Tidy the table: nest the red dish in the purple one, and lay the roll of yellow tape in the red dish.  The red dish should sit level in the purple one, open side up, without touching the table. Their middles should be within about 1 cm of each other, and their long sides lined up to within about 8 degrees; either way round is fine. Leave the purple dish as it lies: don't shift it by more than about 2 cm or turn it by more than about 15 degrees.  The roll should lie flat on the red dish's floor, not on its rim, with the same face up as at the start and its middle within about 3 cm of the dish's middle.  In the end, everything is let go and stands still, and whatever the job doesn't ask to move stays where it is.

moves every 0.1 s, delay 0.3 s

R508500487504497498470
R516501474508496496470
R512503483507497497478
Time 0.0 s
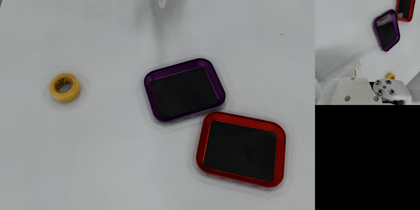C562 R495579332501583444519555582115

R512502481507498498460
R517501473508499497462
R518502473508499498472
R517503473507500498482
R518504471507502499490
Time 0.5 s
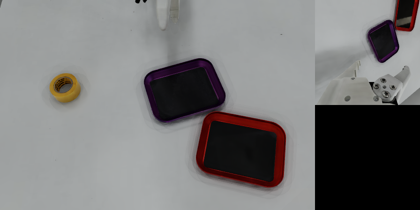C562 R501580322507589455518543588067

R517504473507501499494
R517505473507502500500
R517507473507503500500
R516506476506503500500
R510503486504502500500
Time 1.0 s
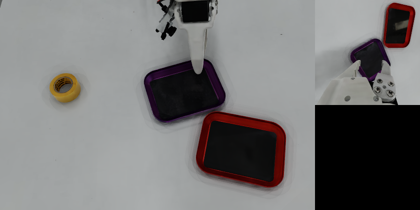C562 R510581308508594467520531593041

R508504488503501500500
R507506488503502500500
R507506489503502500500
R506505492
R505504493502501500500
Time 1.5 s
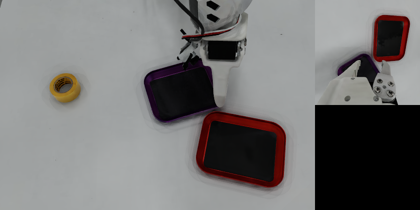C562 R516584298507597475524523594041

R505504495
R504503494
R504503495502501500500
R504503495
R504503496
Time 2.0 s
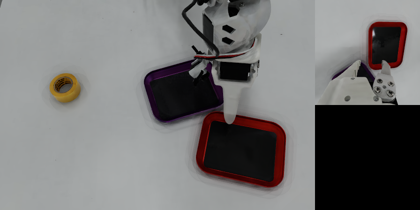C562 R518586294506597478526520594041

R502501498
hold
hold
R500502501
hold
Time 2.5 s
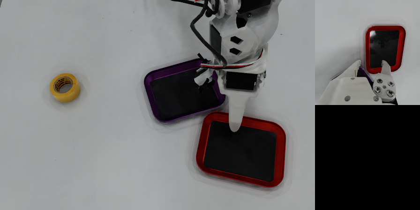C562 R519587292506598479527519594041

hold
R501503500
R501506499
R501507499
R502506498
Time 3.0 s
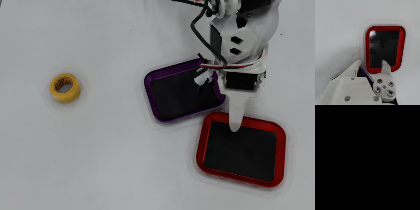C562 R519587292505598479527519594041

R502506497
R501506497
R501506498
R501507498500499500500
R501507499
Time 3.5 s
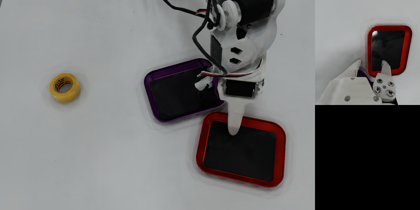C562 R520591292505598481527517595041

R501506500
R499508501
R500500500500500500500
R500500500
R500503501
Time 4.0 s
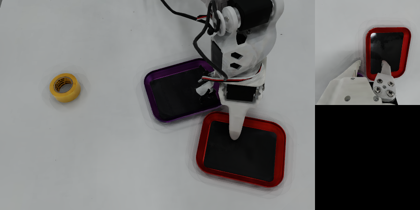C562 R520592291505598479527519594041

R500502501
R500502501
R500503501
R500503500
R500502501
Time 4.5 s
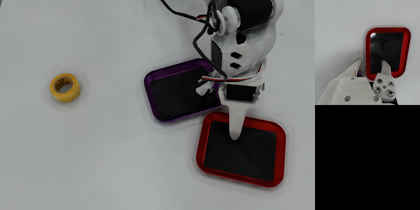C562 R520592291506598479527519594041

R499498495498501499473
R498494490494502498473
R497495493496501499467
R497497497498501500481
R498497497499501500492
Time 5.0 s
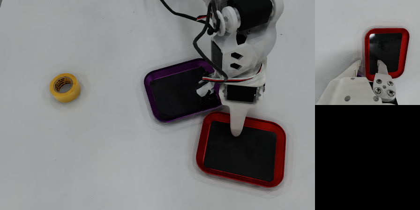C562 R520592290506597477527521594026

R498497497
R498498498
R497498499
R498498499
R498499499
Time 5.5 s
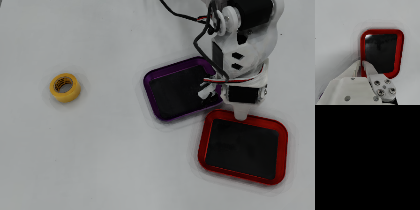C562 R521591289507596474527523593005

hold
hold
hold
R499500499500500500514
R500500500500500500506
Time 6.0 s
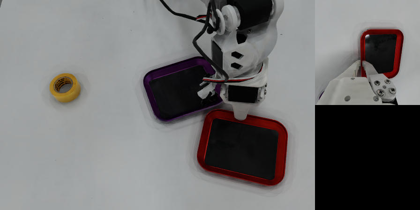C562 R521591289507596474527523593004

hold
hold
hold
hold
hold
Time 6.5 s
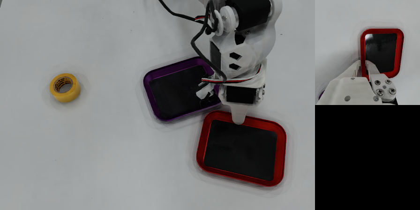C562 R520591289507596474528523593010

R500498500
R500497500
R500497499499500500490
R501498499499500500490
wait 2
R500497499
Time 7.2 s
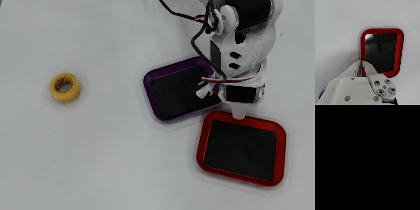C562 R520591289507596475528523593003

hold
hold
hold
hold
hold
hold
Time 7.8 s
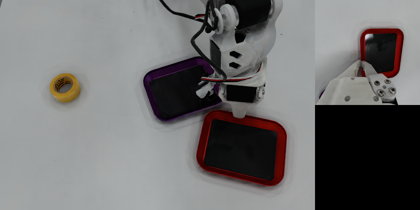C562 R520590289507596474528523593002

hold
hold
hold
hold
hold
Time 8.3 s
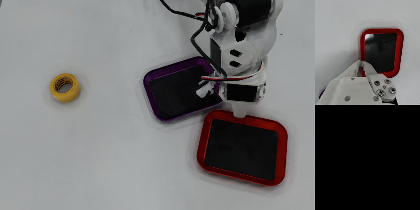C562 R520590289507596474528523593002

R500489501499499500498
R499478501497498500498
R493474507500492503498
R491474503498490503498
R491483504495493501498
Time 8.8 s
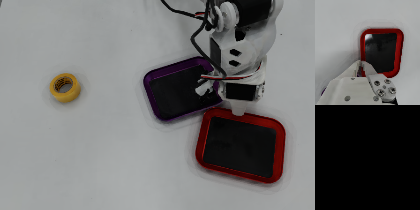C562 R520589290506597476528521594002

R494491506495496500498
R489496513496491502498
R481499521498485504498
R473498529501481507498
R470499532503479508498
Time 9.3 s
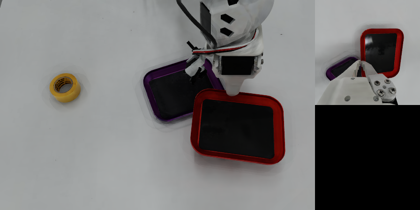C562 R517581292505597477515522596002

R472499529504482507498
R479499521503488505498
R485498514501491503498
R491499508500495502498
R494501505500496501498
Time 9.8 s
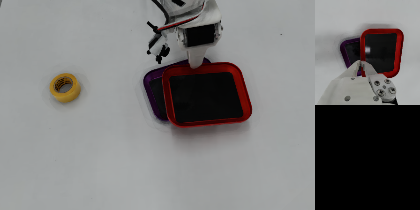C562 R506580304502598483485517597002

R494503505500495501498
R494504505500496501498
R495503504500496501498
R495503503500496501499
R495502503499497501498
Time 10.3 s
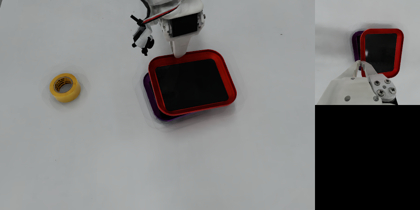C562 R501581308501599486474514596002

R495503504500497501498
R497501502
hold
hold
hold
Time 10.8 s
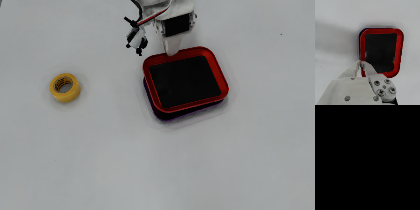C562 R499583311500599488469511594002

hold
hold
hold
hold
R499503500497500500498
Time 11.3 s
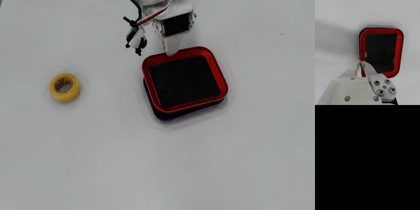C562 R499583310500599488468512594002

R498505500495500500498
R499507502497500500499
R500507501497500500498
R500504501
hold
hold
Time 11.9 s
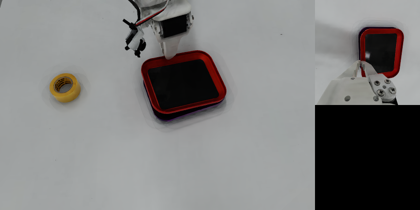C562 R498585310500598482468518593002

hold
R500500500500500500514
R500500500500500500510
R501500500500500500508
hold
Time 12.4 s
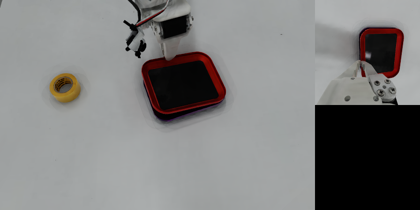C562 R498585311500598481468518593003

hold
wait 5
R498492500501500500506
R495483500501501500506
R481483499503506501522
R468488499505510501520
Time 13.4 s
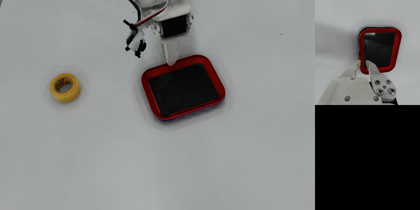C562 R498585310500598480468519593012

R471492499504510501513
R471500500506510500513
R467505501507510500511
R467507501506510500508
R468507501506510499512
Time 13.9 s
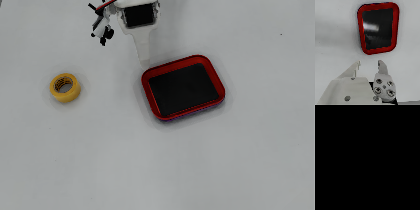C562 R487578309497599484480515597036

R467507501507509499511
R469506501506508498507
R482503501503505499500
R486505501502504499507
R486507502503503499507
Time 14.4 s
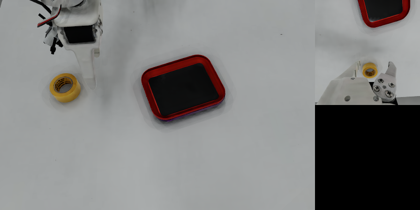C562 R471581309496600494497506600053

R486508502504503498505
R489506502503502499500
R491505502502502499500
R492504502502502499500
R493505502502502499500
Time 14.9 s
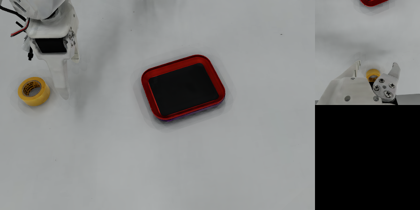C562 R463584309496600498504502600060

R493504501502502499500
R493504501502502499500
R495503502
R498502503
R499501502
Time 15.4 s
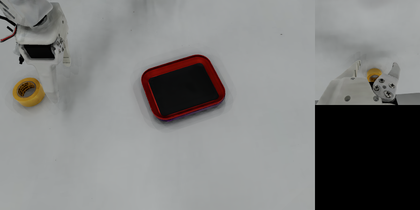C562 R459585309497600499507501600060

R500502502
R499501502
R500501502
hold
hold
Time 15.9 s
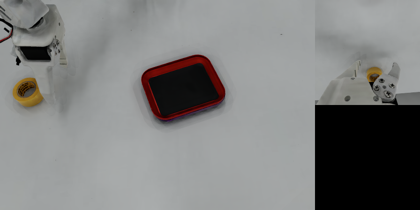C562 R458586309497600499508501600060

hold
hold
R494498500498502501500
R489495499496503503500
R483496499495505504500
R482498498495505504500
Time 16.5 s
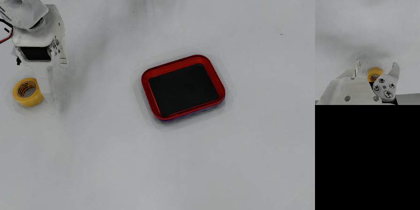C562 R458586309497600500508500600060

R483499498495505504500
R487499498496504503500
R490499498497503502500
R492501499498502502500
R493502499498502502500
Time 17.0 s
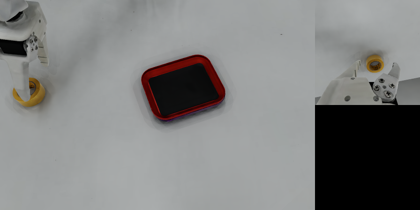C562 R450584309491599493516509598060

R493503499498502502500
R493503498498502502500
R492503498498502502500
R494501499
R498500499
